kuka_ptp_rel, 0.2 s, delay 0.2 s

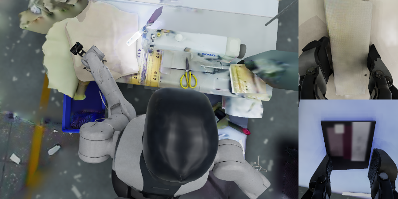R joints -118 -44 57 -49 -154 2 -10, -114 -497 14, -1 1 -100, 88 48 0, 59. L joints 61 -103 -128 -89 113 21 -78, 408 450 295, 19 30 -94, 85 -52 0, 52. Camera 121 60 1516, 7 2 -100, 14 -99 -1

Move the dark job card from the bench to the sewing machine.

R: PTP_REL {A1 0.07, A2 -0.07, A3 -0.02, A4 0.17, A5 -0.03, A6 0.16, A7 -0.02}
R: GRIP(72.3)
L: GRIP(11.7)
